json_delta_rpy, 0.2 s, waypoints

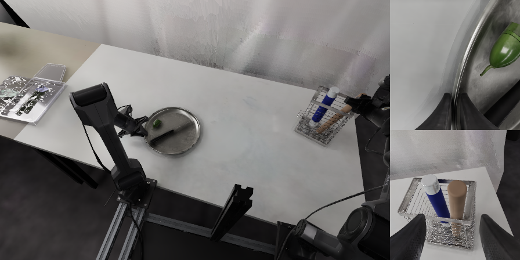R 389 -367 336, 84 -8 -53, -14 -99 -7, 51. L 246 388 17, 24 -50 -84, 43 -72 55, 8. Camera -183 20 833, 53 16 -83, 30 -95 1

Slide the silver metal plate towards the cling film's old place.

{"right": {"rotation": {"roll": 0.0, "pitch": 0.1, "yaw": 0.0}}, "left": {"position": {"x": 6.3, "y": 21.0, "z": -2.5}, "rotation": {"roll": 4.2, "pitch": -0.9, "yaw": 0.4}, "grip": 0.26}}
